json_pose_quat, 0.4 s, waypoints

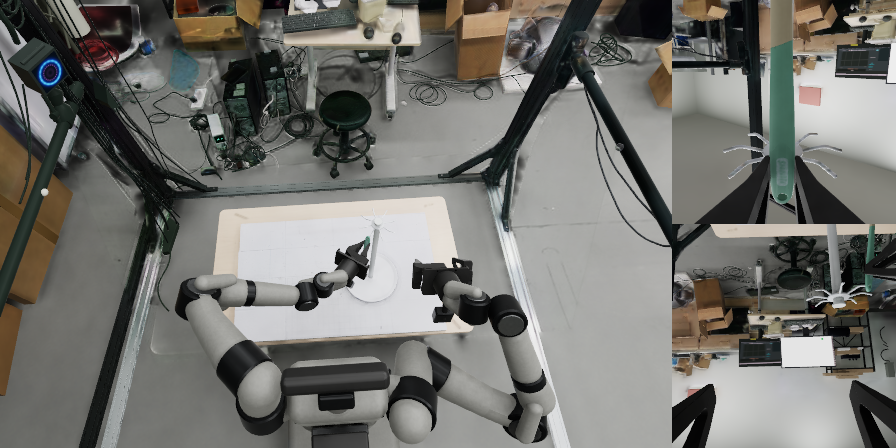R 277 -255 562, 79 -1 -61, 2 100 1, 88. L 420 -106 392, 80 -57 -21, 58 81 0, 15. Camera -101 -8 1449, 49 -1 -87, -6 -100 -2
{"right": {"position": [0.277, -0.255, 0.562], "rotation": [0.443, 0.012, 0.897, 0.001], "gripper": 0.088}, "left": {"position": [0.420, -0.106, 0.392], "rotation": [0.600, 0.239, 0.739, -0.192], "gripper": 0.015}}

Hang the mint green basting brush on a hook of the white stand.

{"left": {"position": [0.430, -0.115, 0.386], "rotation": [0.619, 0.233, 0.723, -0.201], "gripper": 0.000}}
